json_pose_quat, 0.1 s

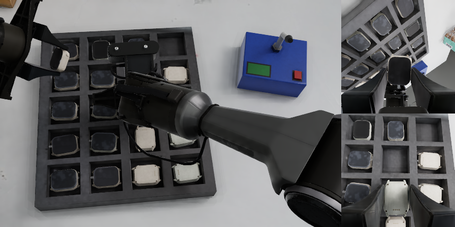R 326 19 77, 49 4 -87, 9 -100 1, 37. L 348 166 159, 22 -58 -79, 83 -31 46, 38. Camera -10 0 724, 41 -5 -91, -1 -100 5
{"right": {"position": [0.326, 0.019, 0.077], "rotation": [0.007, -0.966, -0.043, -0.255], "gripper": 0.037}, "left": {"position": [0.348, 0.166, 0.159], "rotation": [0.322, 0.808, 0.490, -0.058], "gripper": 0.038}}

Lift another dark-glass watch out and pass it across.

{"right": {"position": [0.325, 0.021, 0.058], "rotation": [0.012, -0.966, -0.040, -0.256], "gripper": 0.026}, "left": {"gripper": 0.027}}
